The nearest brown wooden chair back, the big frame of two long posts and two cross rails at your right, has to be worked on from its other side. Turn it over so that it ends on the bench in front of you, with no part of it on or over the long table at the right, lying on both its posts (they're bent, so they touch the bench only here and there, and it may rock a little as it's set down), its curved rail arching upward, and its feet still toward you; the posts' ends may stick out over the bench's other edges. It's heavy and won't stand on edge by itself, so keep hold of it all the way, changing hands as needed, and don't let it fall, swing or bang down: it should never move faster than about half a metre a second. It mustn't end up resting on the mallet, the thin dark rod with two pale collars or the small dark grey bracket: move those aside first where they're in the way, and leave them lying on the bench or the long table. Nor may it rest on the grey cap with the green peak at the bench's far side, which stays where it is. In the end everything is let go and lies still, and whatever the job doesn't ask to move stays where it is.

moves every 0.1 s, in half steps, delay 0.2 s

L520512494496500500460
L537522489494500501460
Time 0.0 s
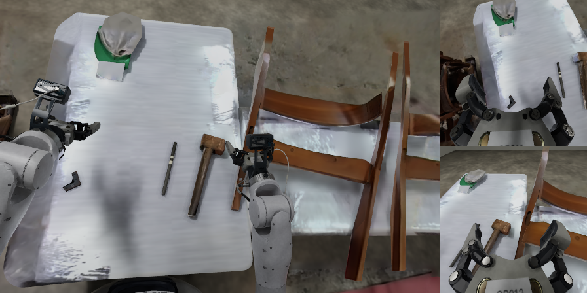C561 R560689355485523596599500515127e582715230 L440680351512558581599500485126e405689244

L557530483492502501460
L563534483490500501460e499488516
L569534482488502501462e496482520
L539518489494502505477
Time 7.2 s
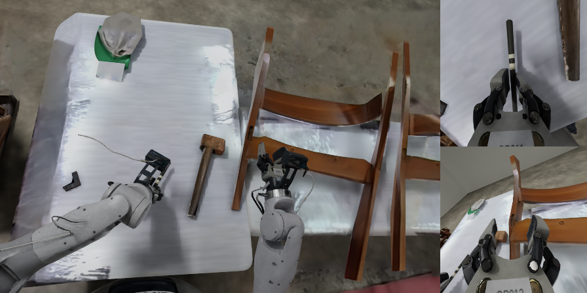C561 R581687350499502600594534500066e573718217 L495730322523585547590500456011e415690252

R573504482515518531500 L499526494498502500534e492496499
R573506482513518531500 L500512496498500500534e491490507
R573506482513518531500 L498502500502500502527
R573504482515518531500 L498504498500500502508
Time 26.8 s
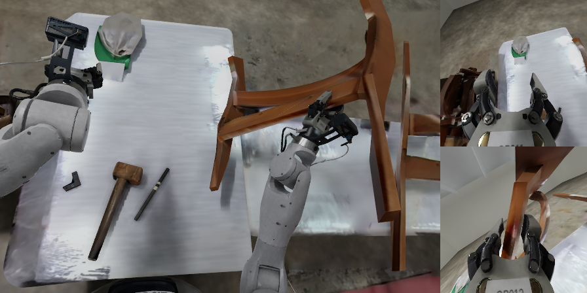C561 R610644373544461581584550479038e575707253 L448640367490539591598519503074e399650266

R423454489508498475490e490502501 L503480510502498504500
R425456488508498475490e490502501 L503480508502496504500
R425462488508496477490 L505482508502496504500
R421466487508496475490 L505478508
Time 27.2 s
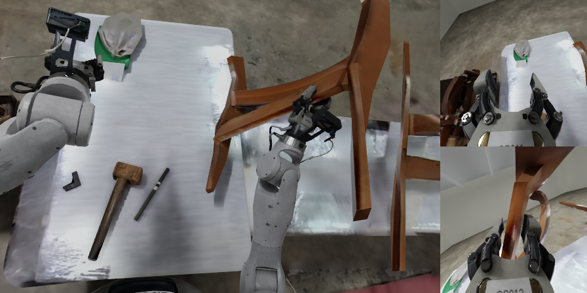C561 R597640373537454581591538480038e574707252 L449636368487537592598521505074e401648268

R421470487508496477490 L505480508504498502500e505476506
R421476487508496477490 L503480508504496504500e503474506
R421480487508498477490 L501480508502496504500
R421484487506498477490 L503480508502498504500
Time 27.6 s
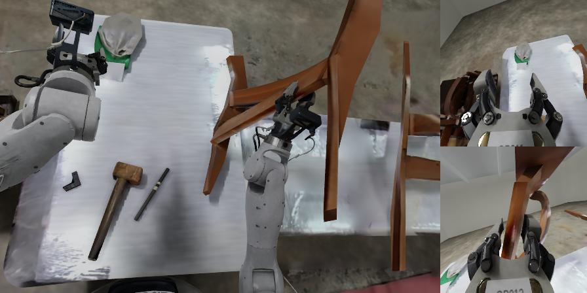C561 R583637372528448581595525482038e573708251 L450632370485534593597522508074e403644270

R423484487506498477490 L503480508504498504500
R421482487506498477490 L503480508504496504500
R423482489506498479490 L503480508
R423480489506498479490 L505480508502496502500
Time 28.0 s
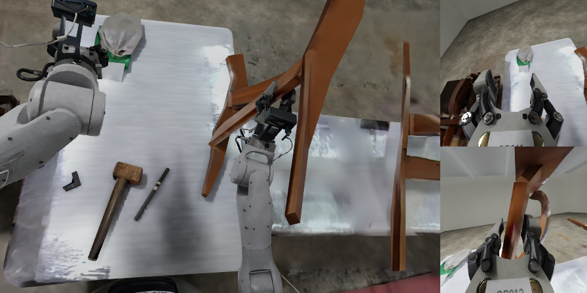C561 R569637371520444580598511483037e573708251 L450627372482531593596524510074e404641271

R423478489506498477466 L503478510502496504500
R427478488508498479466 L505480508
R427482486508498479467 L503480508504498504500
R422488485506498479468 L503480508504496504500
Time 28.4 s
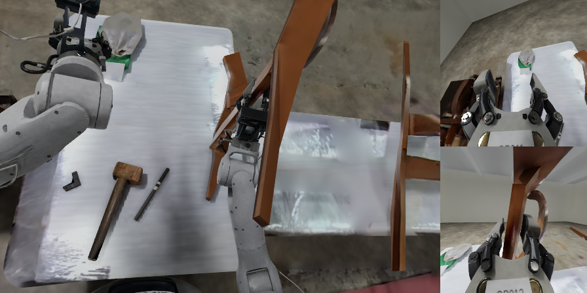C561 R554636370511441580599497484034e572708252 L451623373480529593596526512074e407638273

R421496487506498479472 L503482508e508476503
R423502489504498482472 L503478508502496502500e506474503
R421508491504498480473 L501476510504496504500
R423512491502498480490 L505480508504498504500
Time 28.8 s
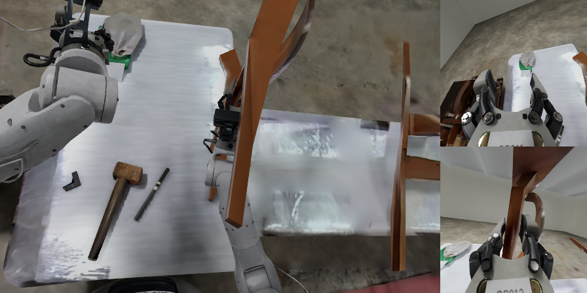C561 R541635368503437578597484484028e571707253 L452618375478527594595527515074e409635274

R423516493502498480490 L503480508504498504500
R425522494502498480490 L503478510504496504500
R429526494500498480490 L503480510504496504500
R431532494500500480490 L502490504
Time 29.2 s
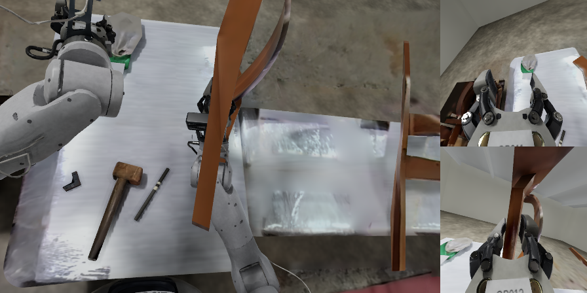C561 R526637366493435576594471484027e569707254 L453614377476524594594528517074e411632275

R431536496500500480490
R438538499498500482490
R442542501498502480490
R444546503498502480490 Le496488496
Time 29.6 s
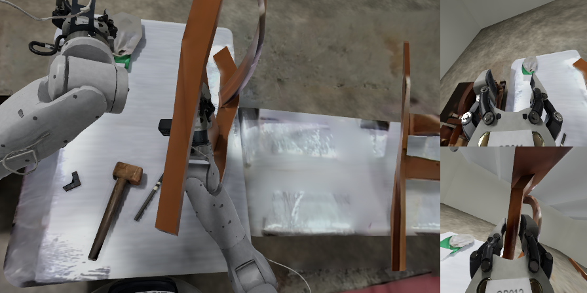C561 R511640364483435574590458484027e567706256 L453612378474522594594529519074e413631276

R450544504498504482490 Le496488496
R454546506498504482490 L496498500
R452544504500504482490
R454534500503502484490
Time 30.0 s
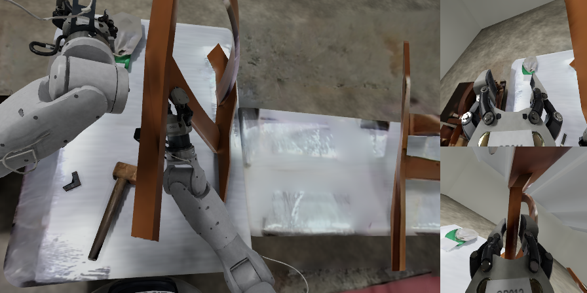C561 R498649363473438574583446485027e564706256 L453612378474522594594530519074e412630276

R459522495503502486490
R469508495505502490490
R475500494505500492490
R482494496506500495490
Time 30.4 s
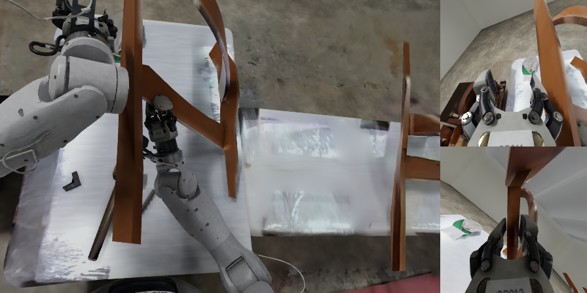C561 R488660363466444575574435485025e562705256 L453612378474522594594530519074e412630276

R488488497506502497490
R492486497506502497490
R494484497506500499490
R494484497508500499490
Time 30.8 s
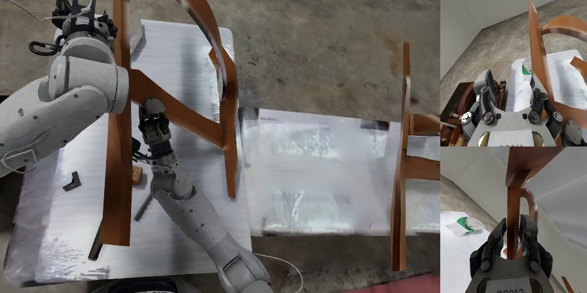C561 R484664363463446575571431485025e561705257 L453612378474522594594530519074e412630275

R494482497508502499490
R494482495506502497490
R494480495506500499490
R497476494506500501490 Le498490496
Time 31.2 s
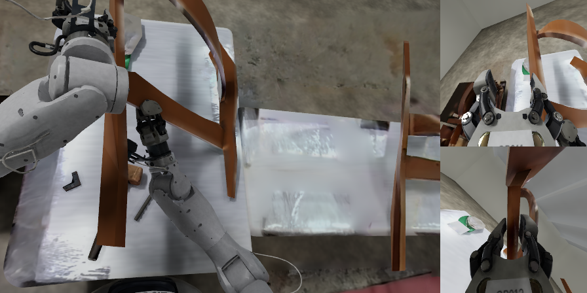C561 R482666363461447575568429485025e561705257 L453612378474522594594530519074e412630275

R500472496506500501490 Le498490496
R502470496506500503490
R504470496508500503490
R504470496508502503490
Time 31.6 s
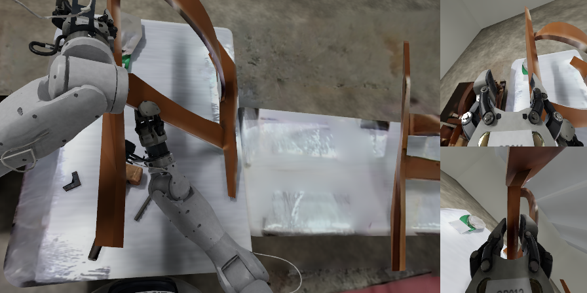C561 R481667363460447575567428485025e560705257 L453612378474522594594529519074e412629275

R504470496506502503490
R502472496506500503490
R499478494506500501490
R499482494
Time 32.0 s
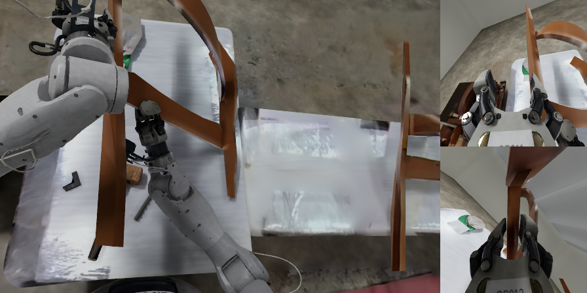C561 R481666363461447575568428484025e560705257 L453612378474522594594530519074e412629275

R497488494
R498492496
R498496498
hold
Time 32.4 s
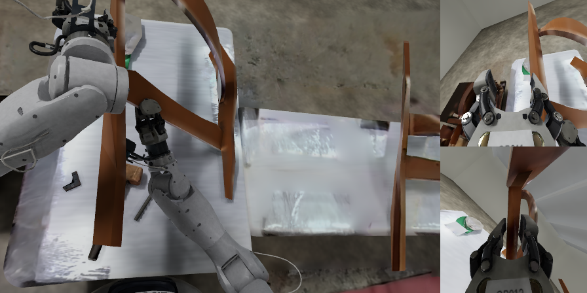C561 R481664363461445574568429483026e560705257 L453612378474522594594530519074e412628275

hold
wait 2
R502502500 L522510500494500499500
R502504500 L542520502488498499500
R504504502 L562528503484498497500
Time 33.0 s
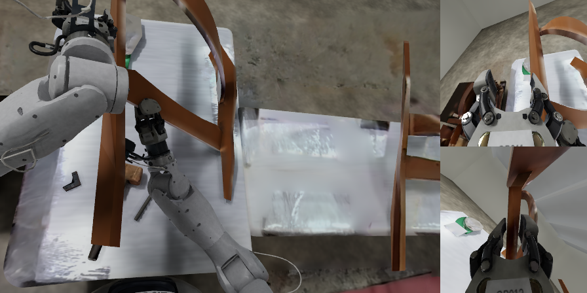C561 R481664362461445574568429483026e560704258 L454612378474523594594529519074e413628276

R506506501 L566532502482498498500
R506508501 L550524502486500499500
R506508503 L533528509490500499500
R506508503 L525538516490498499500
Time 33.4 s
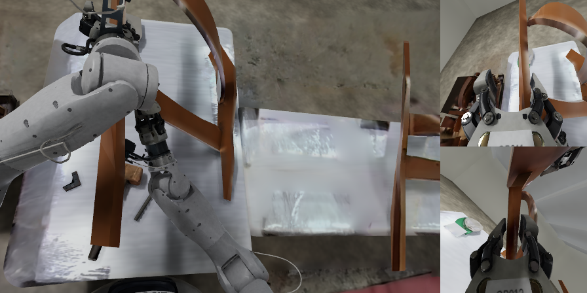C561 R481664362461444573568429482026e560704258 L465618378473534590594530517074e422626279

R504508504 L510544521494498499500
R504508504 L494540523
R504508504 L486536519e494510501
R504508504 L493520509e494500499
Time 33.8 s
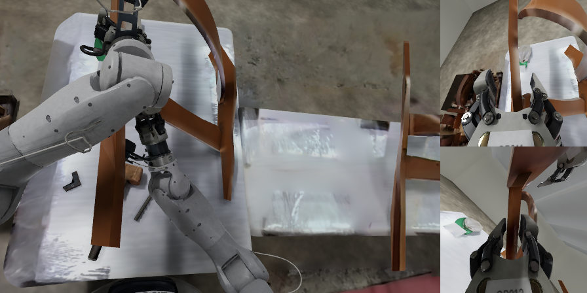C561 R481664362461444573568429482026e560704258 L468624381473538589594530516074e428627280

R504508504 L491512509
R504506504 L493512511
R504506504 L493520509
R502506504 L493518507
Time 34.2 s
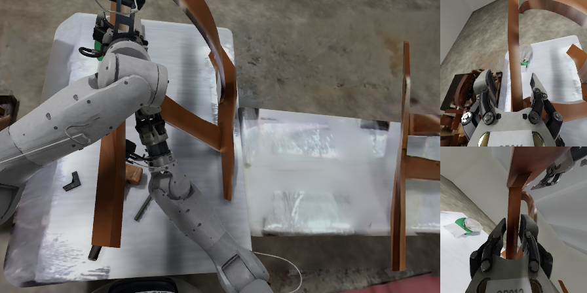C561 R481664362461444573568429482026e560705257 L467628384473538588594529516074e427628280

R502506504 L495514508
R502504504 L495514508
R502504504 L495514506
R502504502 L498512504
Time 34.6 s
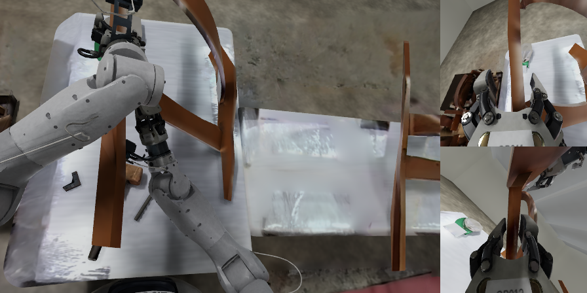C561 R482664362461444573568429482026e560705257 L465631386472538588594530517074e426630280

R502504502 L498506502498502500460
L500504502498502500460
L500502500500500500460
L498502500500500500460
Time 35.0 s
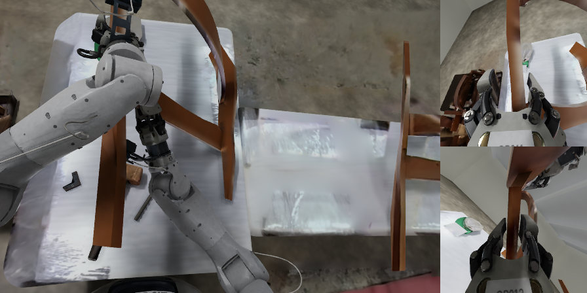C561 R482664362461444573568429482026e560705257 L465632386473539588594530516053e426631281

L496500500500498500468
L496496500500498500472
L496496500500498500472
L498496500502500500472
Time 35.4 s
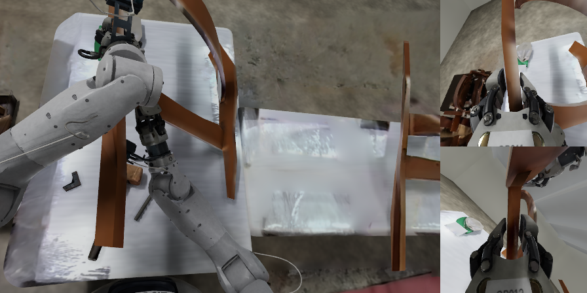C561 R482665362461445573568429483026e560705257 L465633386473539588594530515028e426631281

L498496500
L498496500
L498496500
L498496500
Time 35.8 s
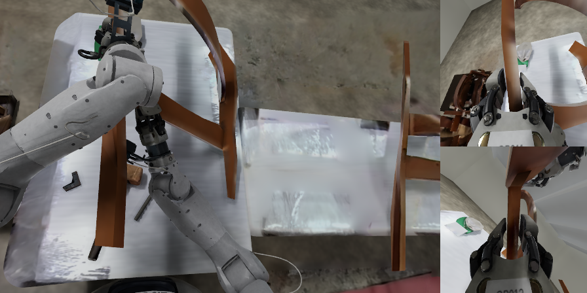C561 R482665362461445574568429483026e560705257 L465633386473539588594530515028e426631281

L498496500
L498496500
L498496500
L498496500
R498506500 L498496500
R496514498 L498496500
R496512498500500500540 L498496500
R496508498500500500540 L498494500
R494510499498498498533 L498492500
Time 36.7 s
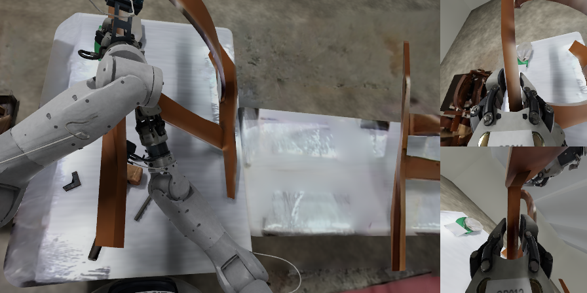C561 R482665362462444573569430482029e560705257 L465634386473539588594530515028e426631281

R488518499496496496513 L500488502
R490520499 L500490502
R490520499 L502490502
R492516499 L502490502
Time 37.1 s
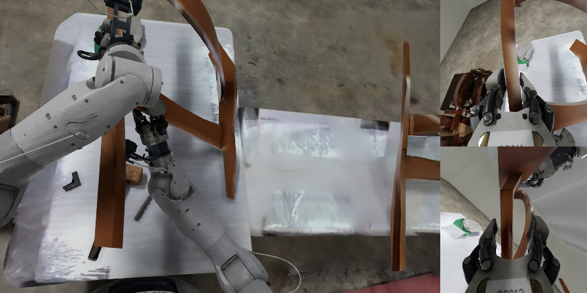C561 R482663362463442573570431481065e560705257 L464634386473540588594530515028e426631281

R494512499 L500492500
R501514486 L500492500
R504518472 L500492500
R506522451 L500494500
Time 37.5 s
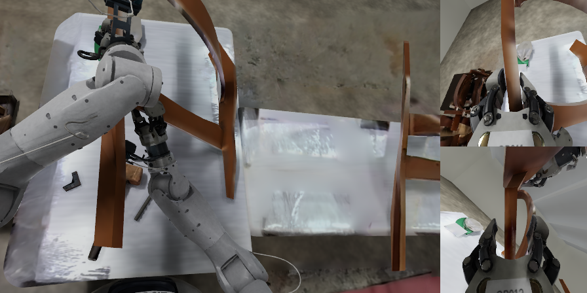C561 R482665362462444573569430482065e560705256 L464634386473540588594530515028e426631281

R511526437 L500494500
R508522449 L500494500
R508512471 L484506497500500496490
R513504485 L470520497501500492490
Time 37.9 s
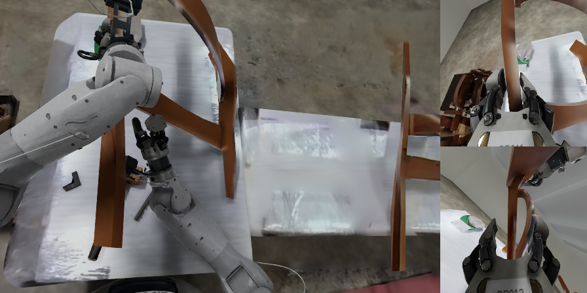C561 R484670353461444573569429482065e565709251 L465634386473539588594530515028e425632280

R521504486 L449540496499500488490
R525504486 L443556495497500486490
R521502488 L451550494497500488490
R521500490498502502500 L453550494497500488490
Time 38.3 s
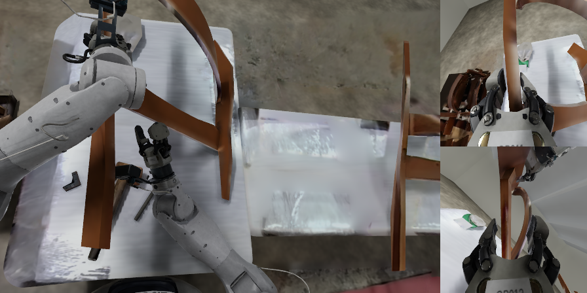C561 R486672349461444573569429483065e568711247 L458637386476539589596524516029e419635279

R523498492496502504500 L449554494499502488490
R526498494 L445556495499502488490e460560475
R528494496494500503500 L445558495497500486490e466562473
R528492498492500505500 L447560495497502484490
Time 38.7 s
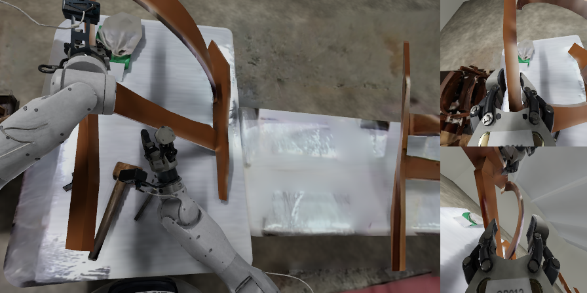C561 R491672347462445574570430483065e572712245 L447645385479540589597516515029e410643274

R528488496495500506500 L445560495497502486490
R526492498494502505500 L445558495499502488490
R528492498494502505500 L449560494499502486490
R526490498494500505500 L451560494497502486490
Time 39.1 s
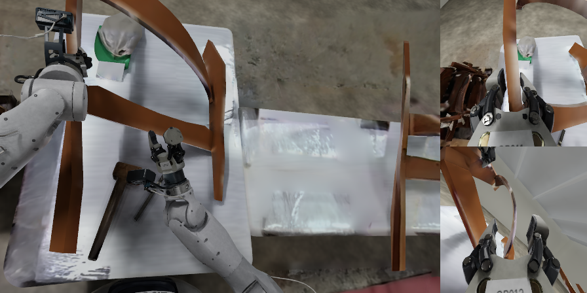C561 R496671346464447577571431487065e576712242 L436654385484541590599507515029e403653268

R528490498494500505500 L451560494497502486490
R528490498495502506500 L449562494499502486490e483544467
R528490498494502505500 L451562494499502486490e487542467
R526492498494500505500 L453566496497502484490
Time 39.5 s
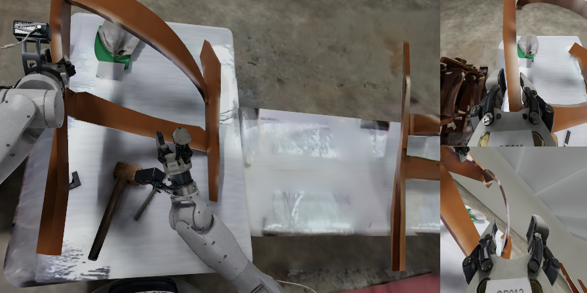C561 R501670346466450579574433489065e579712240 L425664385488542590599498513029e397660262

R528490500494500505500 L453566496497500484490
R528490498492502505500 L451566494497500486490
R528488498495502506500 L453568494497502486490
R526490498495500506500 L453570496499502484490
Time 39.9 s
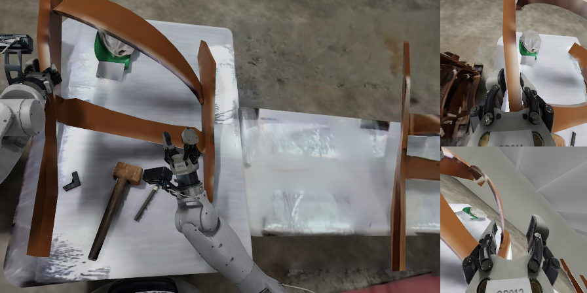C561 R506669345468453582576435492065e582712238 L416675384493542591599489512029e395667256

R528492498494500505500 L457570496499500484490
R528490498494502505500 L461572493497500484490
R528490498494502505500 L465572495497502484490
R526490498494500505500 L467570495499502484490
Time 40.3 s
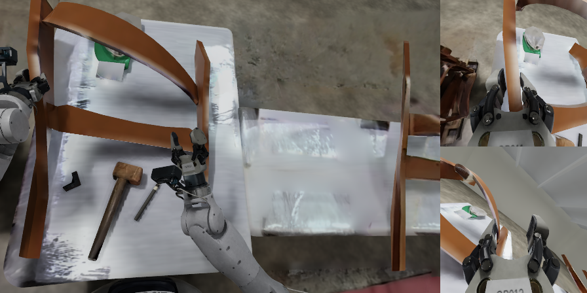C561 R512667345470455584578438495065e585712236 L407686384498542591597480512028e394671251

R530490497492500505500 L473574494499500484490
R534488497493502507500 L477578494498500482490
R526488498496502504500 L487560493497502486490
R528490498494500505500 L490558495497502486490
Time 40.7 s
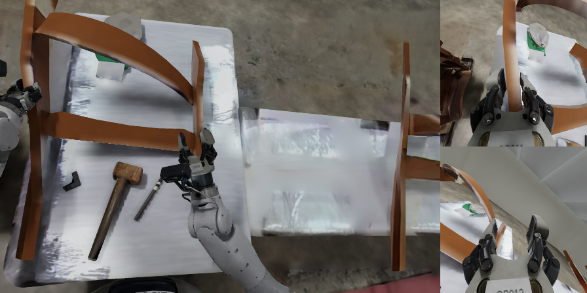C561 R517666345472459587580440498065e588712235 L399699384501541591595471511028e394675249

R536490497491500507500 L492562497498502482490
R540484497493502507500 L494572497496500480490
R538486495493502507500 L494568497494500480490
R524490496494502505500 L500542496495502486490
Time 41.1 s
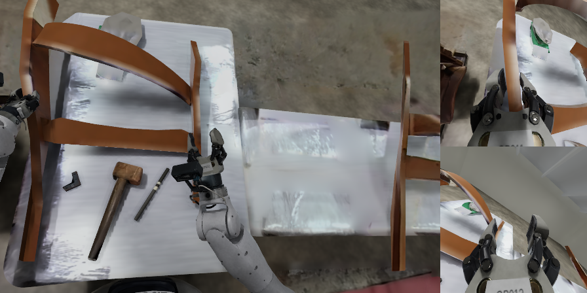C561 R523664344474463589583444501065e591711233 L396710384505541591592464511028e397677249

R520490498496502502500 L504532498495502486490
R522492498496500502500 L506532499495502484490
R524492498496500504500 L506536497495500484490
R518494498 L510534497495502488490
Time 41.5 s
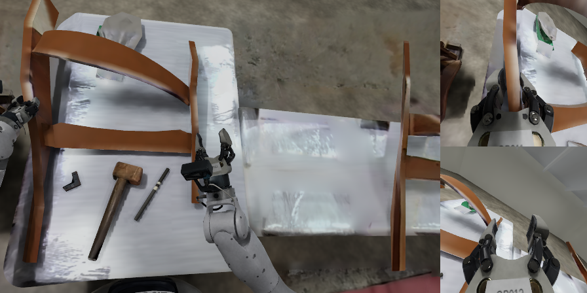C561 R528663344476466591584446502065e593710231 L393718384508543590590457513028e399679251

R516494499496502502500 L514530495495502488490
R514494499 L516528495495504490490
R512492497498500502500 L516528495495504490490
R514494497496500502500 L517528492495504490490
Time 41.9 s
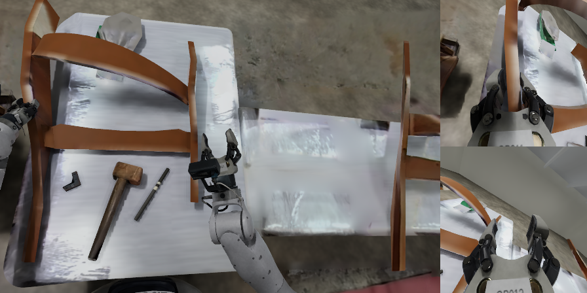C561 R532662344477468592586448503065e595710230 L392722384508544589587453515028e401679253

R514494499 L517532492495502490490
R514494499498500502500 L519536490495502490490
R508496499 L519534490495504492490
R504496498 L521530490495506494490
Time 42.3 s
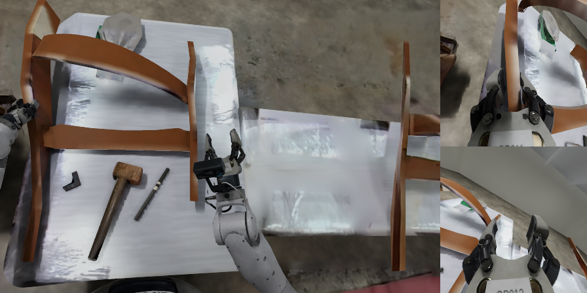C561 R534661343477470593586450505065e596709229 L391723385509544589586451515028e402678254

L521528488494504495490
L521528488494504495490
L523528488494504495490
L521528488494504495490
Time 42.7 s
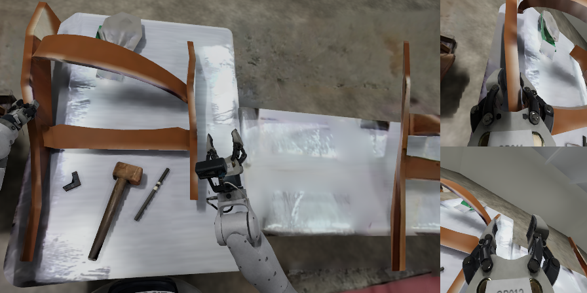C561 R535661343477470593587450505065e597709229 L391724385510544589585450515028e402678255

L519524490496504496490
L519524490496504496490
L521524490496504496490
L521524490496504496532
L519520492496506498532
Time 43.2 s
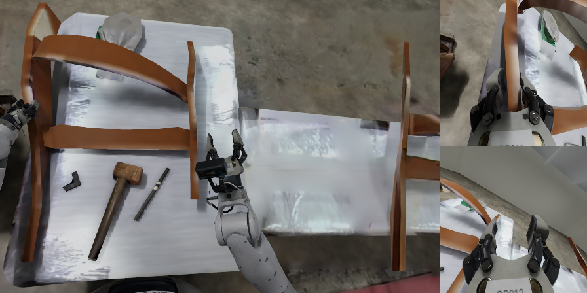C561 R535661343478470593587450505065e597709229 L391724385510544589585449516028e403678254

L515520493496504498527
L501516492496500500508
L499512494
L502508496
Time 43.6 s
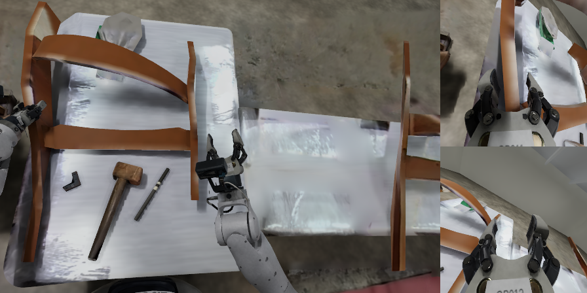C561 R535661343478470593587450505065e597709229 L394725384512544589584448514058e403679254

L502508496
L502508496
L495494486
L488478479
L479454472
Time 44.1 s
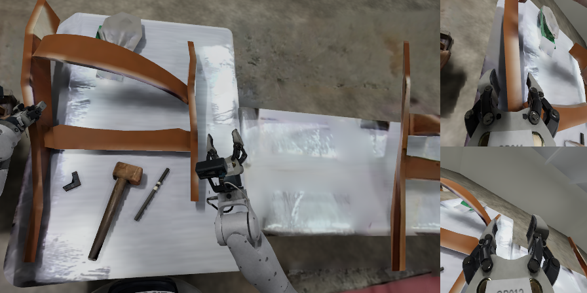C561 R535661343478470593587450505065e597709229 L394726384512545588584449515059e402679253

L477440468
L481434464
L487430461
L496420456
